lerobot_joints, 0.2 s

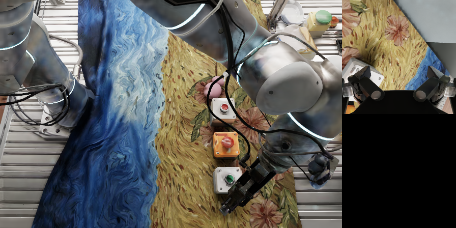R joints -14 -35 7 101 -37 22 62, 511 -332 136, -35 -46 -81, -65 -50 57, 94. Camera 366 -352 842, -2 37 -93, 100 1 -2
{"j1.pos": -14.5, "j2.pos": -35.4, "j3.pos": 7.2, "j4.pos": 100.8, "j5.pos": -37.1, "j6.pos": 21.5, "j7.pos": 62.5, "grip.pos": 100}

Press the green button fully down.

{"j1.pos": -15.0, "j2.pos": -37.1, "j3.pos": 6.8, "j4.pos": 95.7, "j5.pos": -32.4, "j6.pos": 18.3, "j7.pos": 50.3, "grip.pos": 100}
